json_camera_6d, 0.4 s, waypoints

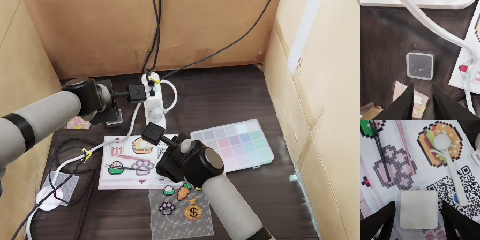R -37 111 908, -47 30 83, 44 -73 51, 55. L -185 -22 928, 5 25 97, 20 94 -26, 21. Camera 827, 0 -57 -82
{"right": {"position": [-0.037, 0.111, 0.908], "rotation": [-0.762, -0.611, -0.216, 0.443, -0.735, 0.513], "gripper": 0.055}, "left": {"position": [-0.185, -0.022, 0.928], "rotation": [0.978, -0.210, 0.003, 0.204, 0.944, -0.258], "gripper": 0.021}}

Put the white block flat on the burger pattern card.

{"right": {"position": [-0.033, 0.084, 0.871], "rotation": [-0.762, -0.607, -0.227, 0.443, -0.743, 0.501], "gripper": 0.056}, "left": {"position": [-0.185, -0.022, 0.928], "rotation": [0.977, -0.211, 0.006, 0.205, 0.944, -0.258], "gripper": 0.021}}
